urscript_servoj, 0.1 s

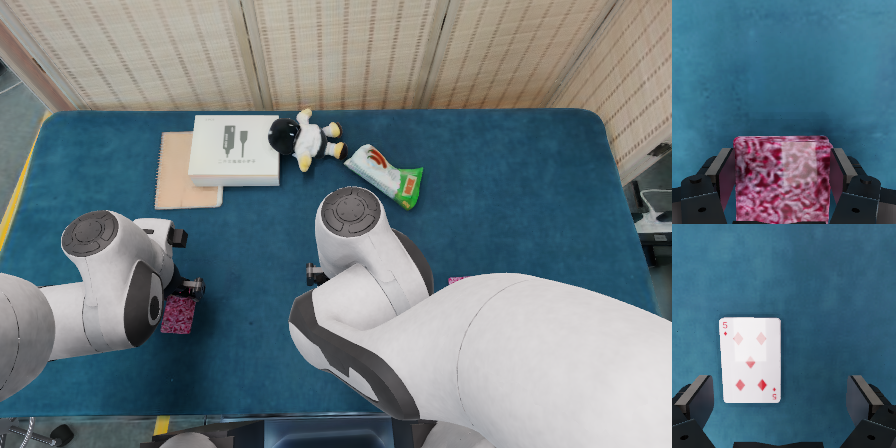R joints 21 -10 12 -162 4 152 -16, 311 -58 110, 0 -1 -100, -1 -100 1, 78. L joints 10 -6 -7 -170 -2 164 -34, 319 270 58, -1 0 -100, -10 -100 0, 53. Camera 114 -30 875, 38 -2 -92, -6 -100 0
servoj([0.3583, -0.1819, 0.2111, -2.8331, 0.0714, 2.6524, -0.2751]) # right
rq_move(20) # right
servoj([0.1671, -0.0963, -0.1236, -2.9647, -0.0404, 2.8606, -0.5973]) # left
rq_move(95) # left

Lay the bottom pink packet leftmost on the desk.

rq_move(19) # right
servoj([0.1881, -0.0206, -0.1248, -2.9647, -0.0003, 2.9435, -0.6705]) # left
rq_move(125) # left
